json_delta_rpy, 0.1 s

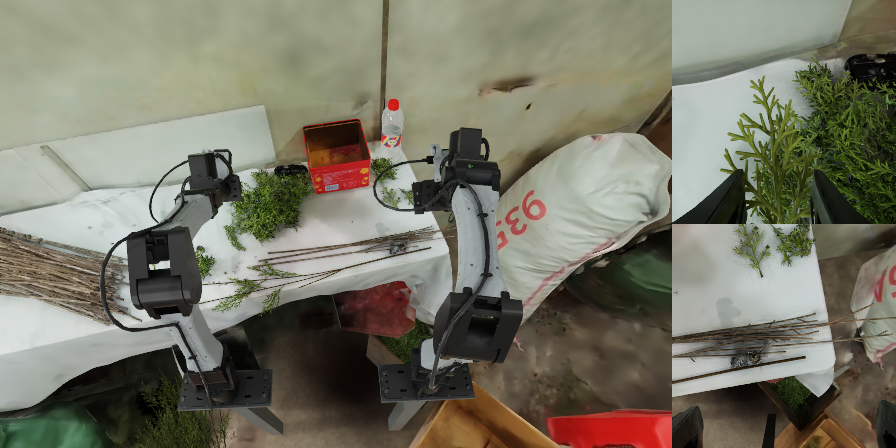R 334 -269 251, 49 3 -87, 5 -100 0, 85. L 506 251 144, 76 -3 -64, -2 -100 2, 34. Camera -192 -45 938, 57 1 -82, -3 -100 -3

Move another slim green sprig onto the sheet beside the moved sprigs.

{"right": {"position": {"x": 9.6, "y": 1.4, "z": -10.4}, "rotation": {"roll": 0.1, "pitch": -0.3, "yaw": 1.2}, "grip": 0.79}, "left": {"position": {"x": 2.2, "y": 13.4, "z": -0.5}, "rotation": {"roll": 0.2, "pitch": 0.2, "yaw": -0.3}, "grip": 0.00}}
